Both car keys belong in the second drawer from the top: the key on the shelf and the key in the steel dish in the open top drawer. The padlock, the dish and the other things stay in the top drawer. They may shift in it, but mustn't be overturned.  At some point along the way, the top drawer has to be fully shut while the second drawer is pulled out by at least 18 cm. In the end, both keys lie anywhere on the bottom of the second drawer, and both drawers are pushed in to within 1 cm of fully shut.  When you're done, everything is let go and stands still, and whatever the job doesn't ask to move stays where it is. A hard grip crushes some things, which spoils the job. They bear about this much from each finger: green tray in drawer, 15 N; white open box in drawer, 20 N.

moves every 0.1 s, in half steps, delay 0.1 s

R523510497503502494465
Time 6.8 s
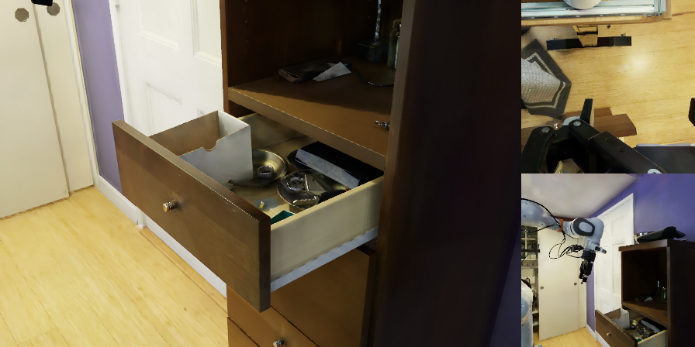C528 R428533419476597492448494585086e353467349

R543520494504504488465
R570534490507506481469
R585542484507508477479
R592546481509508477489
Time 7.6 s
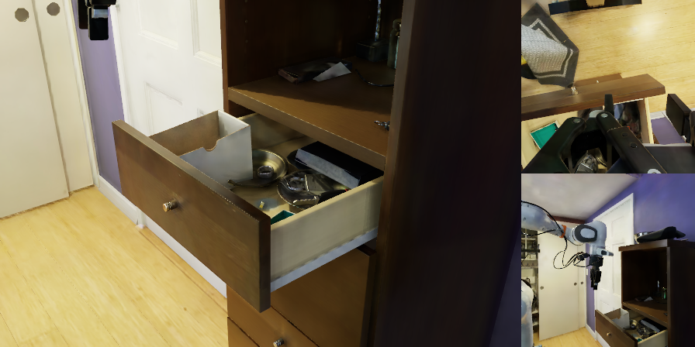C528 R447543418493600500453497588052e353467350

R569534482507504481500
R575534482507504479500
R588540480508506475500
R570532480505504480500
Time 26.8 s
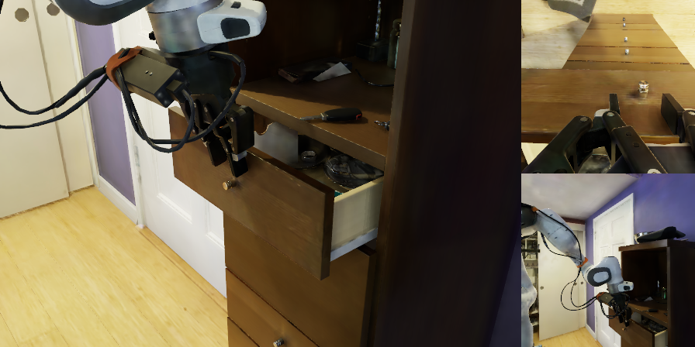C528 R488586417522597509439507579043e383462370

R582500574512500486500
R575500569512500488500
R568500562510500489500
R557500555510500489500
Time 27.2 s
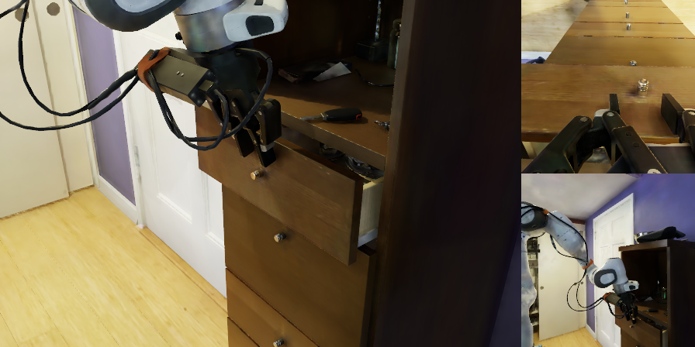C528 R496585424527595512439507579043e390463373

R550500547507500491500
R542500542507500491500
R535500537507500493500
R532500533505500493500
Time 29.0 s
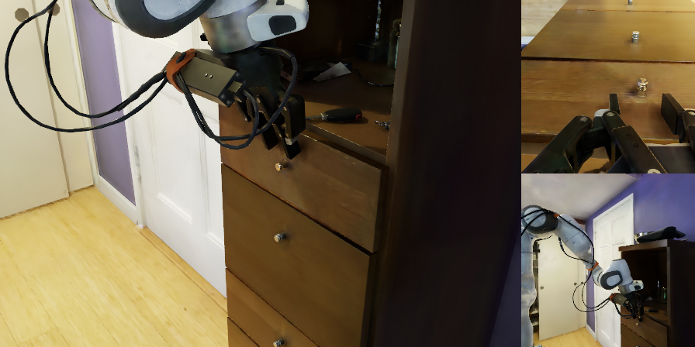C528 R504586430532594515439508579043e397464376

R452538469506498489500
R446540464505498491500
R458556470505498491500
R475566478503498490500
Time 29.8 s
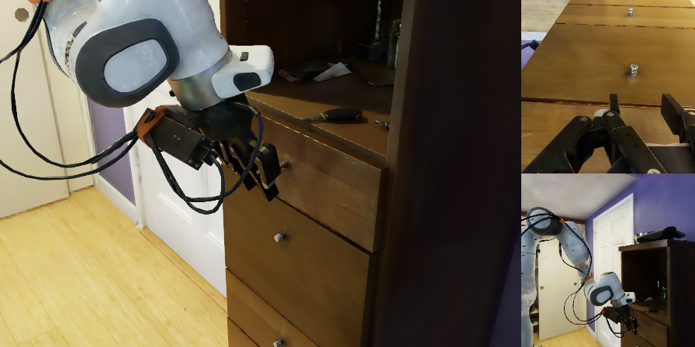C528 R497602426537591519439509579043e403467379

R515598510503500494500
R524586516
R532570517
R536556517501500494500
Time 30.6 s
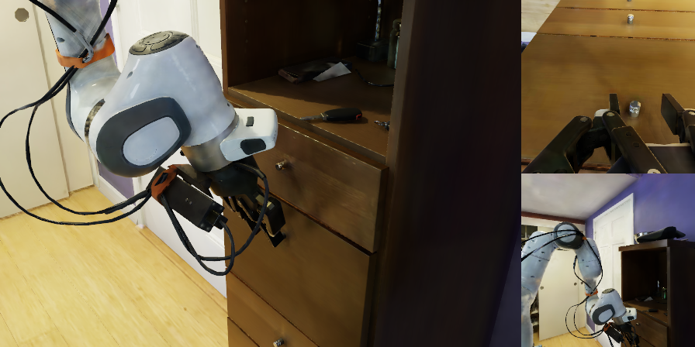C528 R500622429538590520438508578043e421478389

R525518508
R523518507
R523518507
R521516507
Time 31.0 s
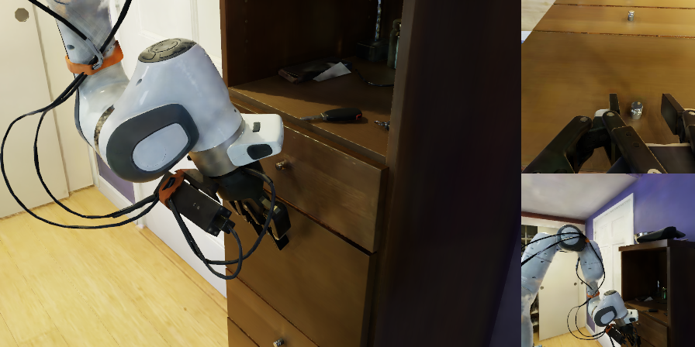C528 R502625430538590520438508578043e424480390

R518512503
R516508500
R512504498
R512502498
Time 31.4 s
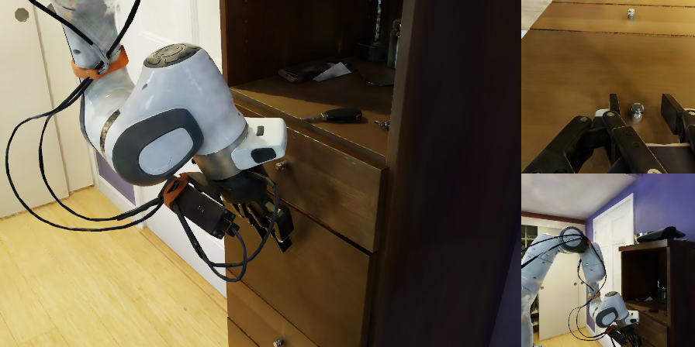C528 R503626431538590521438508578043e425481391

R510500497
R510502497
R510502497
R510502497
R510502497
R508502497
R508502497
R504502499
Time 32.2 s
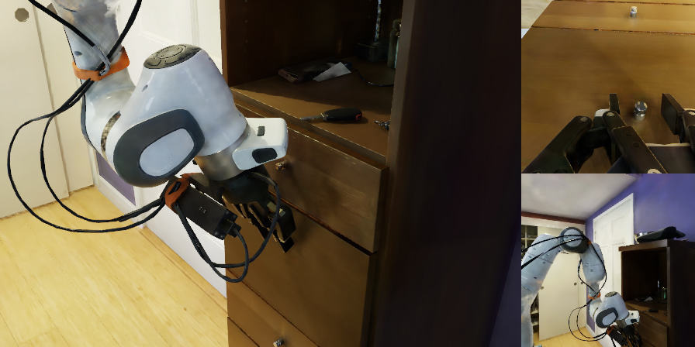C528 R504626431539590520438509578043e425481391

R504500499
hold
hold
hold
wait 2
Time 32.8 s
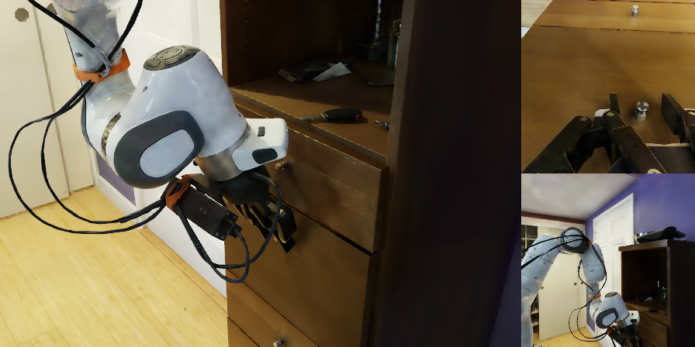C528 R504626431540589520439510578043e425482392

hold
hold
hold
hold
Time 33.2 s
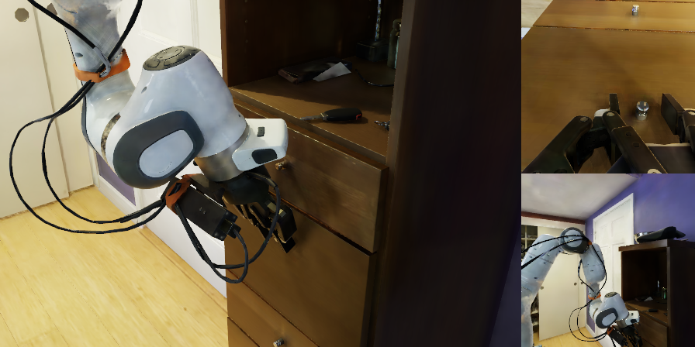C528 R504626431540589520439510579043e425482392

R500500500500500500460
R500500500500500500460
R500500500500498500460
R500500500500498500471
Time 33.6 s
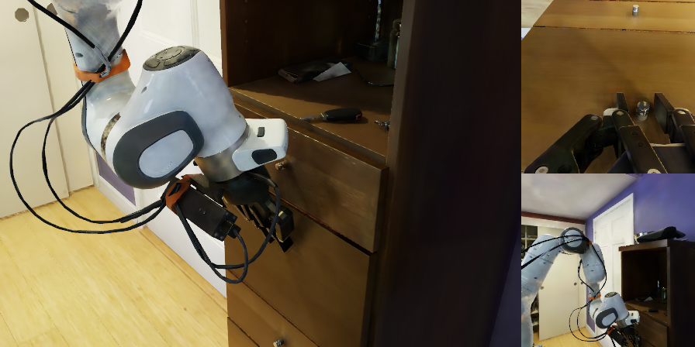C528 R504626431540589520439509579020e425482392

R500500500500498500481
R503500496500500500489
R503500496500500500489
R503500496500500500489
R503500496
R503500496
R503500496
R503500496
R484500482498500502490
R466500467497500506490
R443500449495500509490
R419500430492500513490
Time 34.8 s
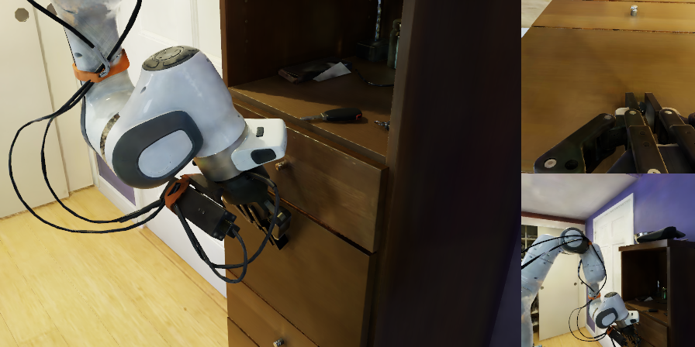C528 R503626431540589520439509579012e425481392

R406500422490502517490
R393500412489502519490
R386500407487500522490
R390500408487500522490
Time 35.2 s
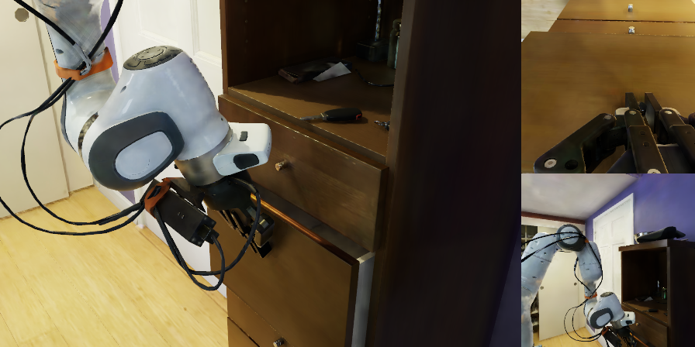C528 R494626424536591518440509579012e421478389

R386500407486500524490
R386500405486500524490
R390500410486500524490
R388498407486500524490
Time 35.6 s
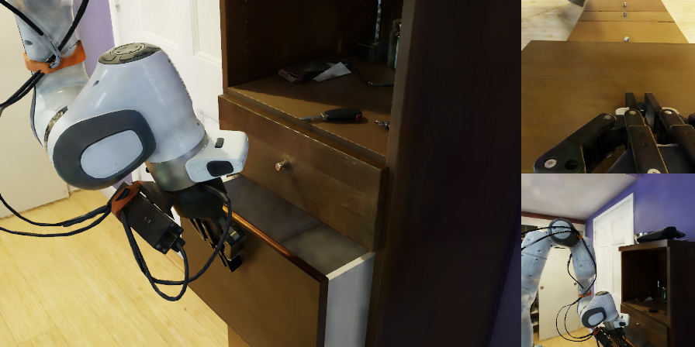C528 R484626416530594514440507579012e417474385

R388498407486500524490
R392498410486500524490
R393498412487498522490
R401498417487498520490
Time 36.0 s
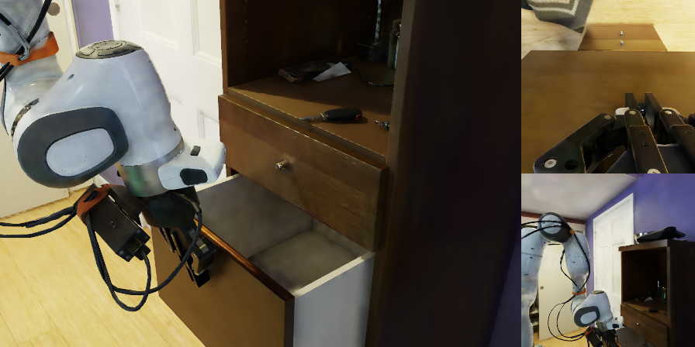C528 R472627407521597510439505579012e411470380

R410498423489498519490
R419498430490498517490
R433496442492500515490
R441496447492500513490
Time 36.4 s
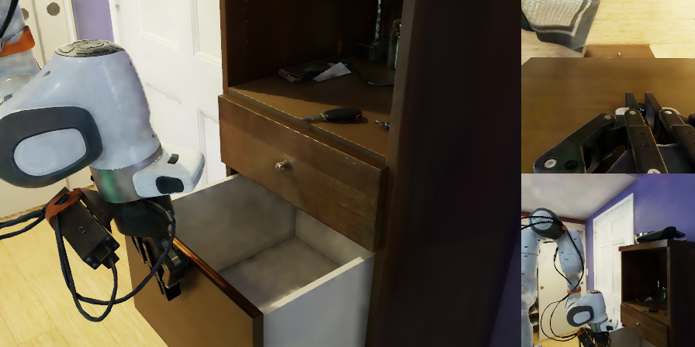C528 R463627400516599507439504579012e406467377

R448496452494500513490
R454496457494498511490
R455496459494498511490
R457496460495500509490
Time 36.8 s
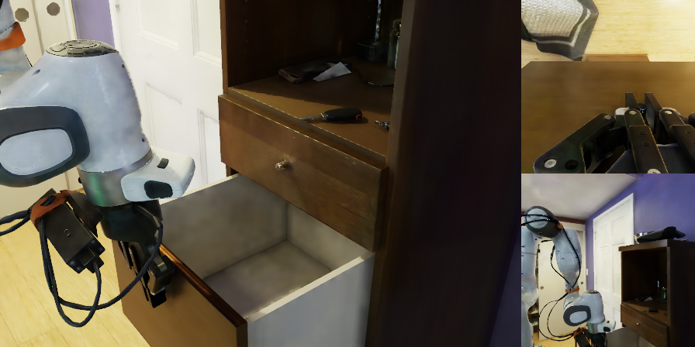C528 R460627398513599506439503579012e404466375

R457496460495500509490
R457496460495500509490
R463496462495500509490
R466496467495500507490
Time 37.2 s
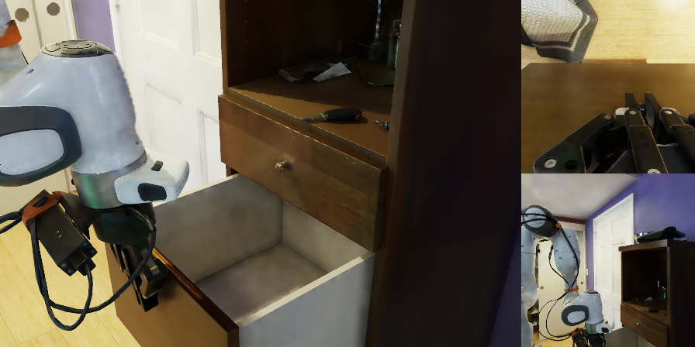C528 R457627396511599505439503579012e402466375

R472496470495500507490
R474496472495500505490
R475496474495500505490
R475496474495500505490
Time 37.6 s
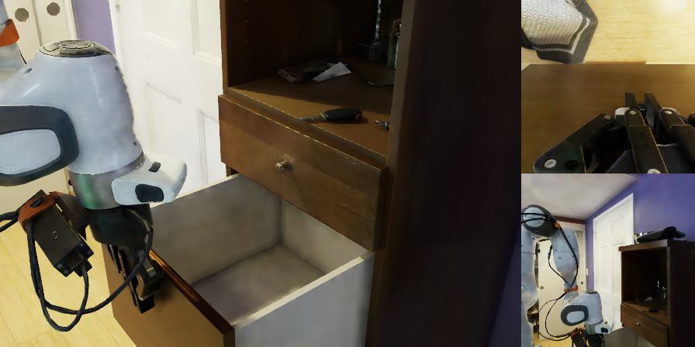C528 R457627395510599504439503579012e402466374

R475496474497500506490
R475496474497500506490
R477496475497500506490
R477496475497500506490
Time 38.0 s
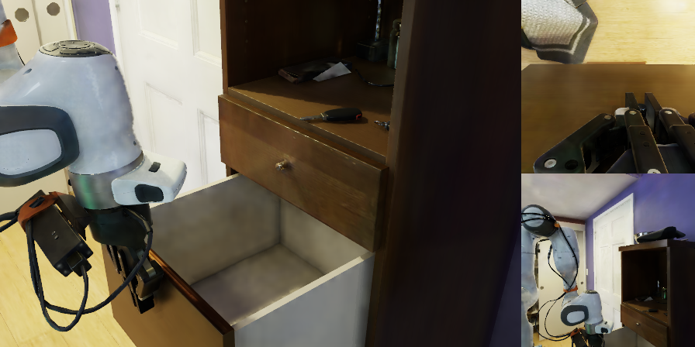C528 R457627395510599504439503579012e402465374

R477496475497500506490
R477496475495500505490
R477496475495500505490
R477496475495500505490
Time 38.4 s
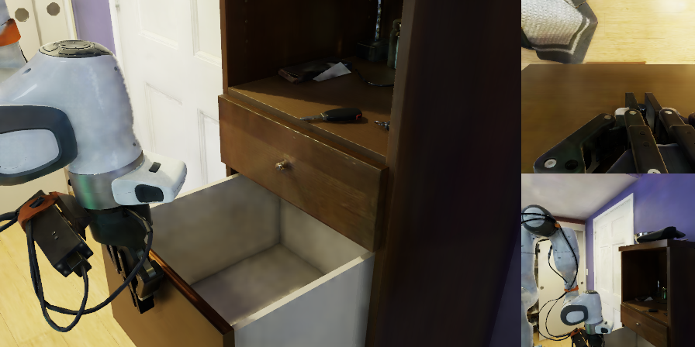C528 R457627395510599504439503579012e402465374

R477496475495500505490
R477496475497500506490
R477496475497500506490
R477496475497500506490
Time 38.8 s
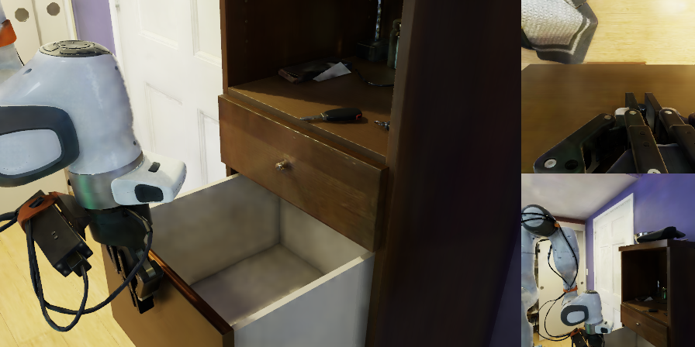C528 R457627395510599504439503579012e402465374

R477496475497500506490
R477496475497500506490
R477496475495500505490
R477496475495500505490
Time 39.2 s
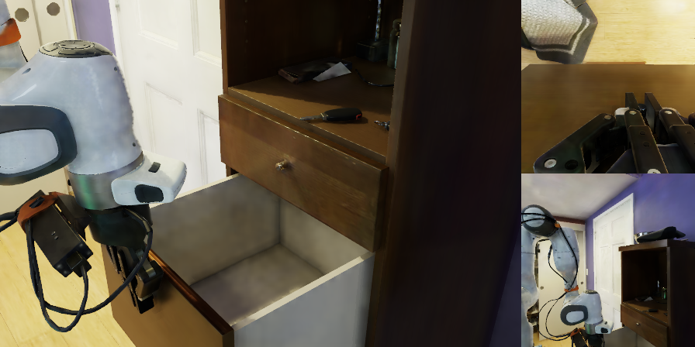C528 R457627395510599504439503579012e402465374

R477496475495500505490
R477496475497500506490
R479496477
R479496477
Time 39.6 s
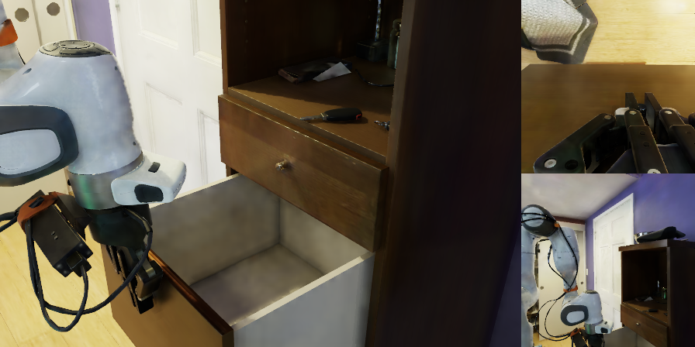C528 R457627395510599504439503579012e402465374

R479496475
R479496477
R479496475
R479496475
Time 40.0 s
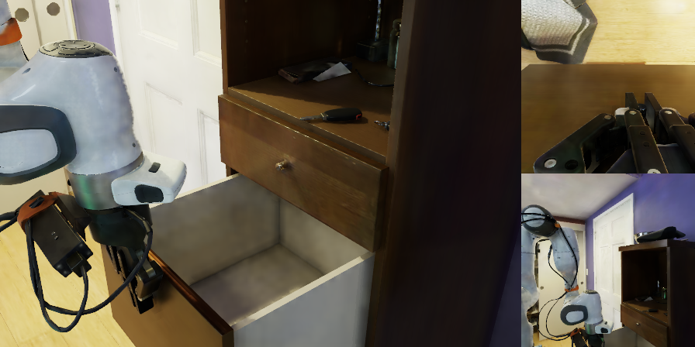C528 R457627395510599504439503579012e402465374

R479496475
R479496477495500503523
R479496475495500503523
R479496477495500503522
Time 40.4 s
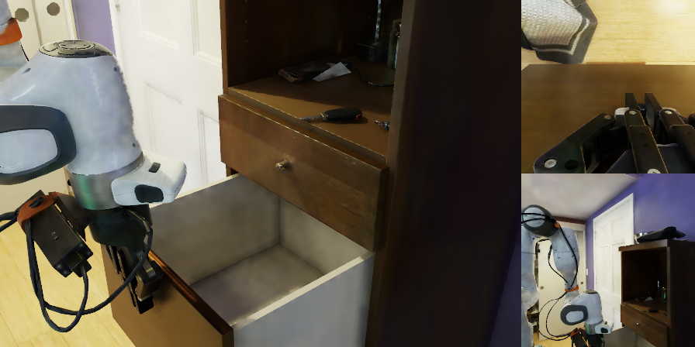C528 R456627394510599504438503579022e402465374

R478494483497502504513
R479494493
R480494497
R480492497
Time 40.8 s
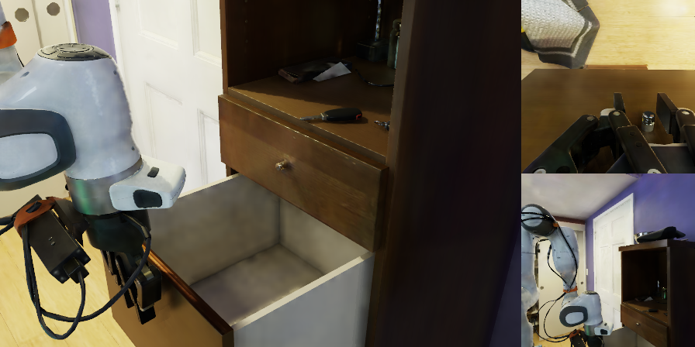C528 R456627392510599503439503579035e402465373

R480492497
R480492497
R480492497
R480492497
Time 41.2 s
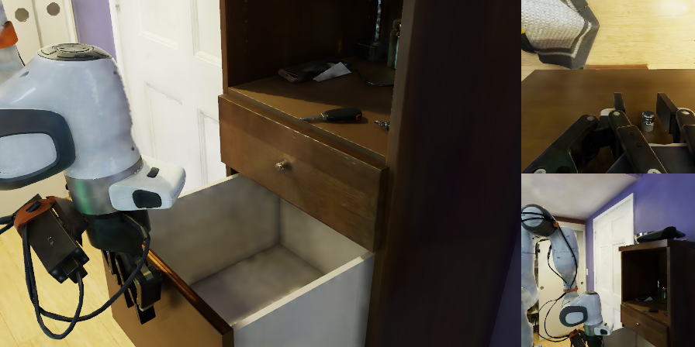C528 R456627392509599504440503580035e402465374

R480492495
R475468492497498508509
R473444488494498513509
R479398491494498513506
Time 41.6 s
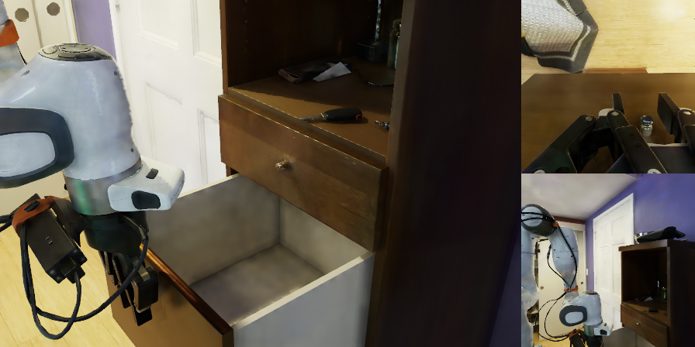C528 R454626391505600502440502580044e396464372

R486358498496498512500
R503332510500500502500
R514322518503504496500
R538334532506514487516
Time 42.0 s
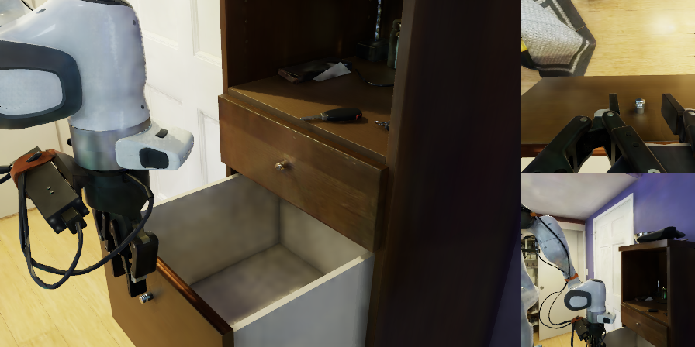C528 R456608391500600500440500580043e377462367

R561354541511522481516
R580374552513530478514
R591390557514534476500
R597398560513538478500
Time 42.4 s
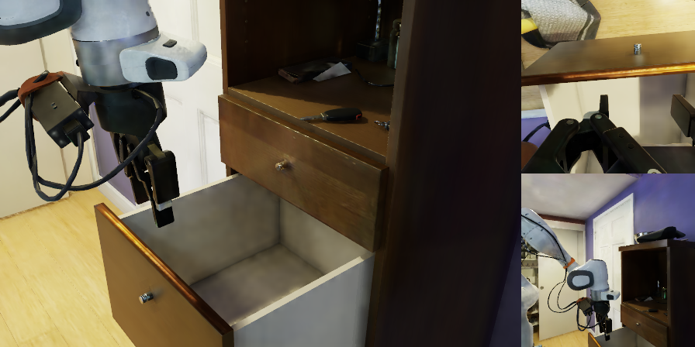C528 R466589396511599505448502585060e361463363

R602400561514538476500
R610404562514538476500
R619410561514536476500
R613436558511528479500
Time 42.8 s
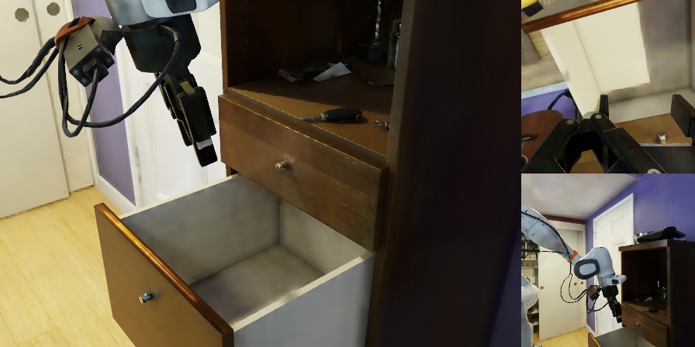C528 R482571406528596509465501594060e362463365

R607458558508522485500
R601478555506516487500
R579492539501512492500
R579500539501508492500
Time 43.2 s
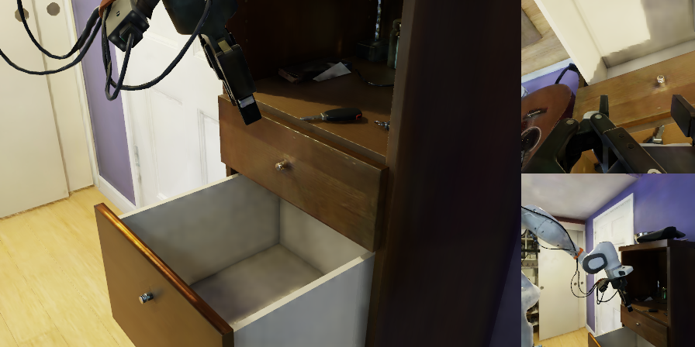C528 R495564414536593511474499596060e368462368

R583504544501506492500
R592504551501504490500
R577506543501504494500
R578512547
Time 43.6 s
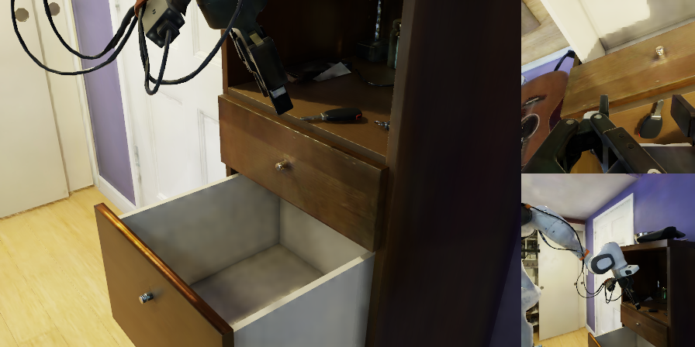C528 R503563419540591511475499597060e377462371

R576514547501502496500
R574514549
R566514546
R555514536
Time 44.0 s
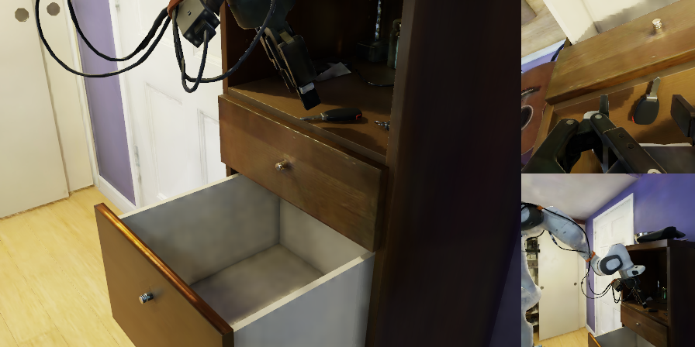C528 R513565425542590511475500597060e387462373

R548512531
R541510526
R535508523
R529508520
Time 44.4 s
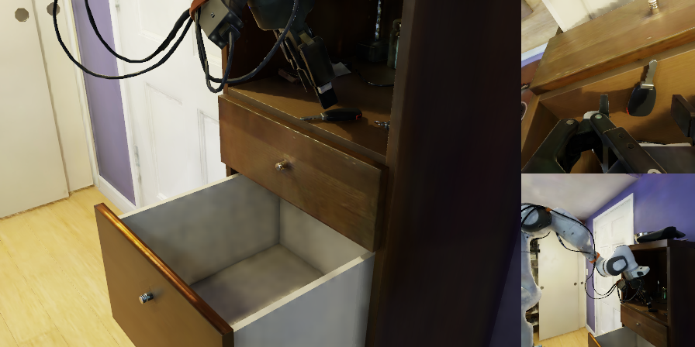C528 R518565428542590511475499597060e393463374

R527508520
R526510518
R524510518
R520510515
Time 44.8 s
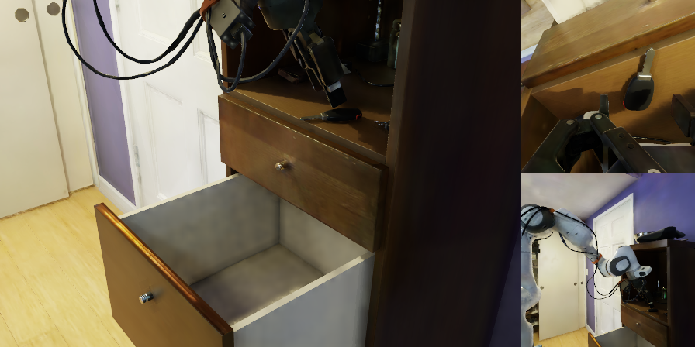C528 R521566430542590512475499597060e397464375

R514508512
R511506510
R507506507
R505506507
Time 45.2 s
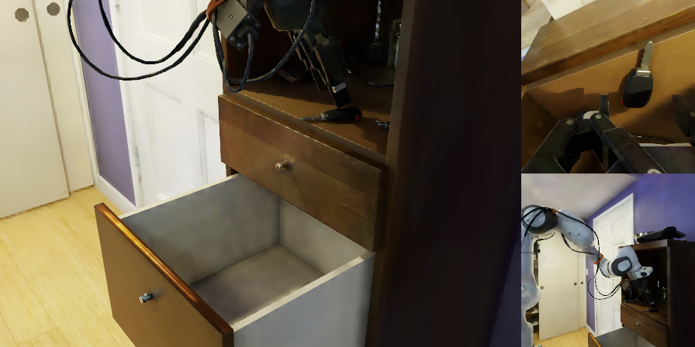C528 R522566431542590512475499597060e399465375

R505506505
R503506505
R505506505
R503506505
R503506505
R503506505
R503506505
R503506505
R503506505
R504504503
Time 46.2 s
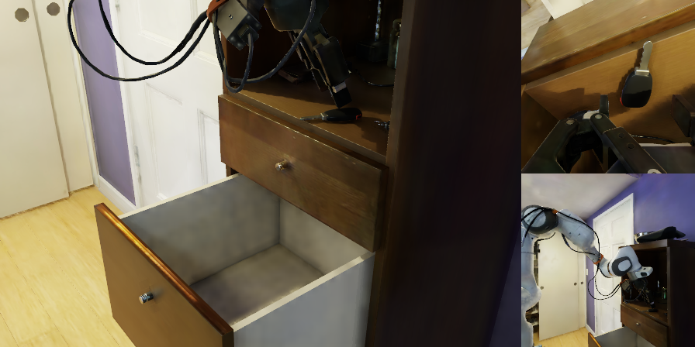C528 R523566432542590511475499597060e399465375

hold
hold
hold
hold
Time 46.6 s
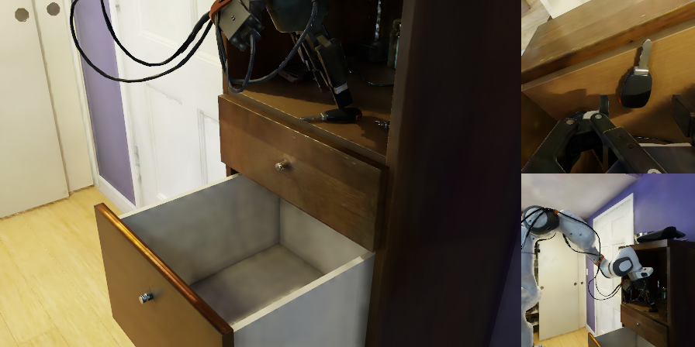C528 R523567432542590511476500597060e400465376

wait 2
R506510503
R514518504
R517524506
R519524507
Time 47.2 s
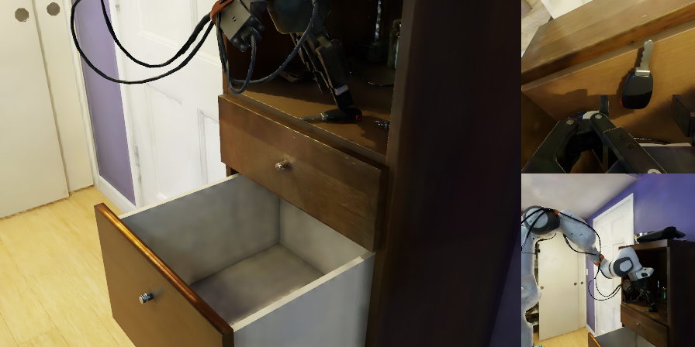C528 R524568432542590510476500597060e401465376

R517522506
R513520506
R511520506
R509520505
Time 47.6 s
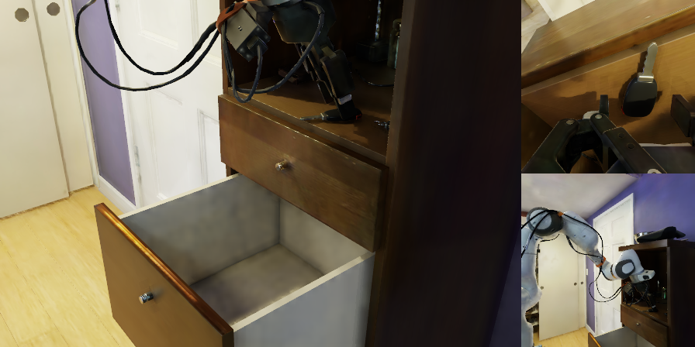C528 R525571432541591510476501597060e404466376

R509520505
R510516503
R510510503
R508504501
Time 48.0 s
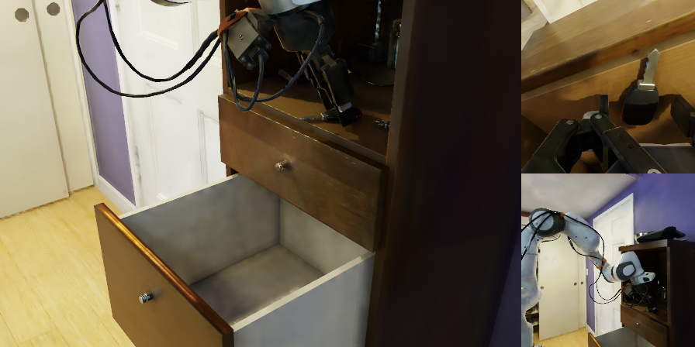C528 R525574433541591510476501597060e406467376

R508502501503500496460
R508500503503500496460
R508500503503500496460
R506502501503500496460
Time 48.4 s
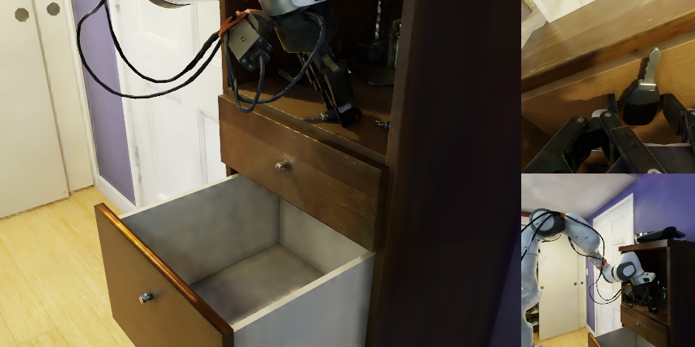C528 R526574433541591510476500597037e406467376

R504504501503500496464
R502506500502500498469
R502506500502500498469
R502506500502500498469
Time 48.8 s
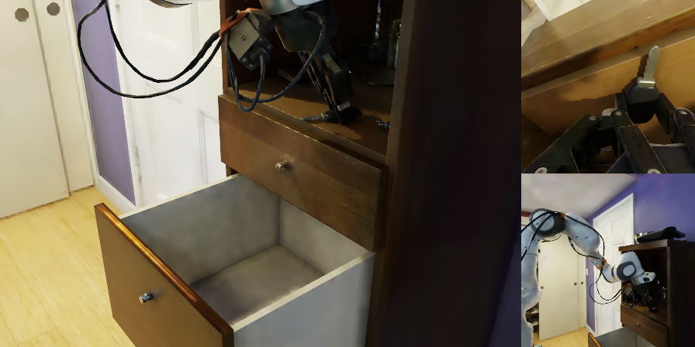C528 R526574433541591510477500597032e406467376

R502506500
R502506500
R502506500
R502506500
R500506502
R498506502
R495506503
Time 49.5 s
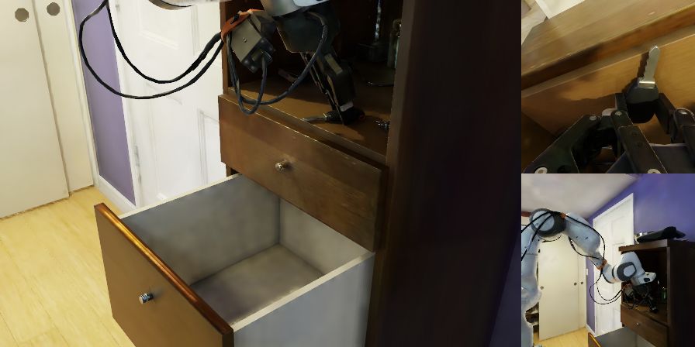C528 R527574433542590510477500597032e406467376

R495506503
R495506503
R495506503
R495506503
R495506503
R495506503
R493506503
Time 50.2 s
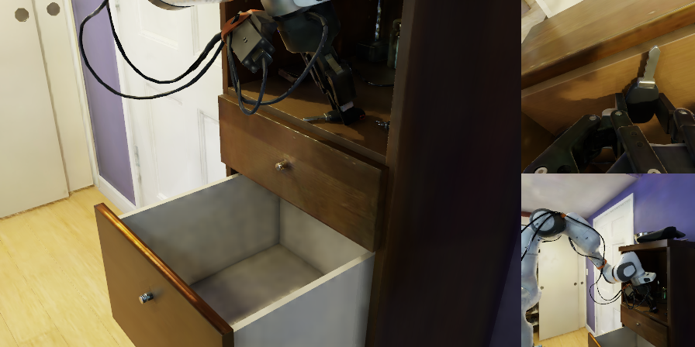C528 R527574433542590510477500597032e407467376

R494506501
R488482500
R480458497
R459450478
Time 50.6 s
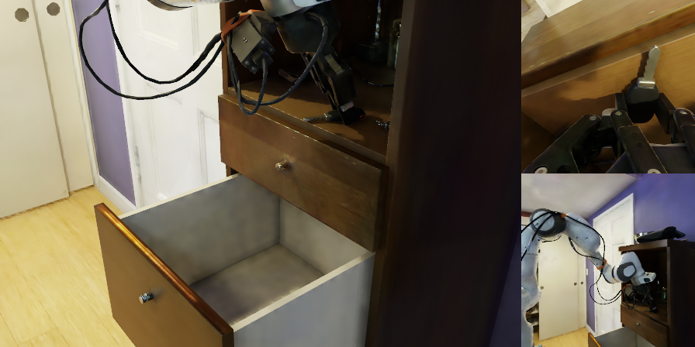C528 R527574433542590511477499597032e405467376

R437442459
R425444447
R411452433495500503490
R404462424495502505490
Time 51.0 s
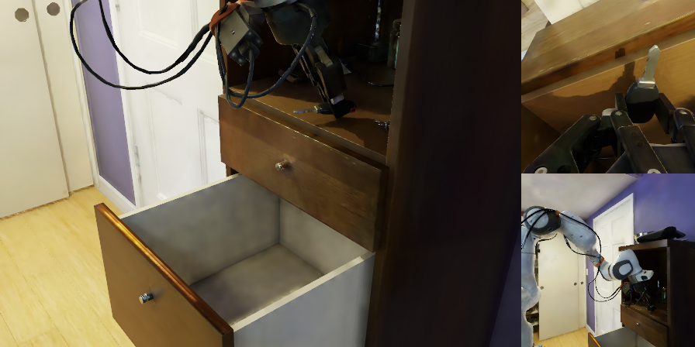C528 R522570431542590512477498597032e400465375

R400468419495504509490
R416472434495504507490
R416480438494506513490
R412490439493510519490
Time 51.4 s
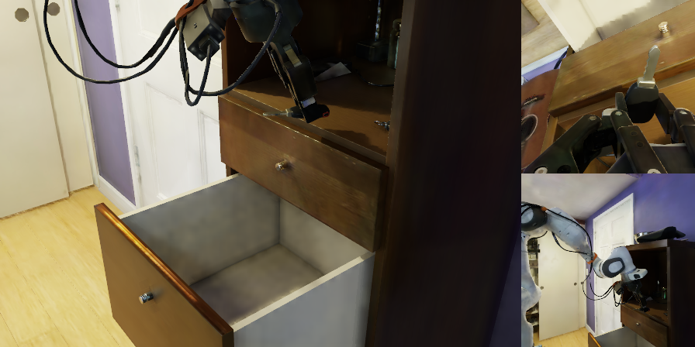C528 R512568421539592509480499598031e388463373

R406498436495512523490
R422494451497508518490
R435514461497510520490
R442536470497510522490
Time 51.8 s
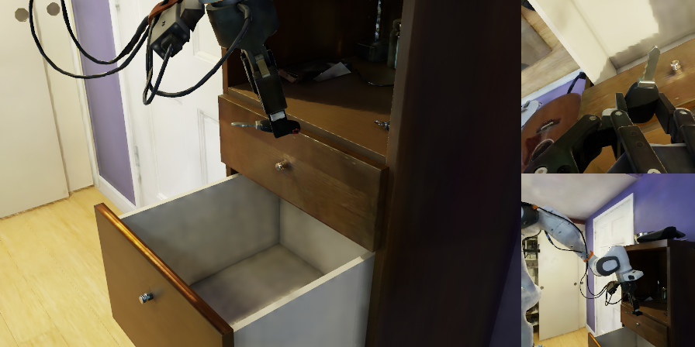C528 R502571414530595505486500599031e382462372

R445558472498514526490
R460544480499512520490
R475554490501512520490
R486562496501512520490
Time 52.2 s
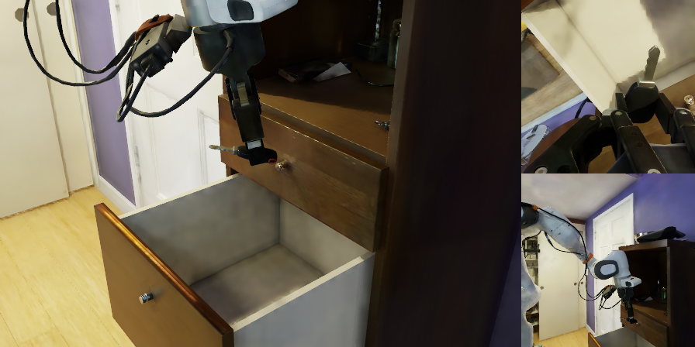C528 R495579410521598502491500600031e383462372

R490576501501514522490
R496562501501512518490
R503564505501512518490
R511566506502512516490
